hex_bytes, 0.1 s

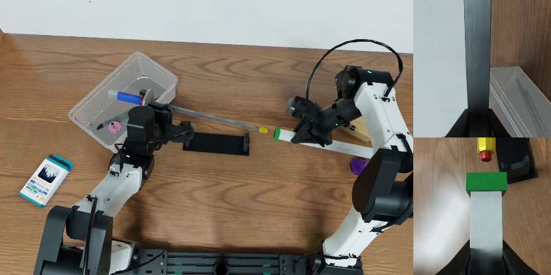R 251 763 340, -59 80 -12, 22 30 93, 20. L -96 762 424, 26 44 86, -10 90 -43, 14. Camera 933, 1 91 41, 100 -2 0

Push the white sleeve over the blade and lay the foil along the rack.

8277FD815800800800EEC800800800800800800FFF
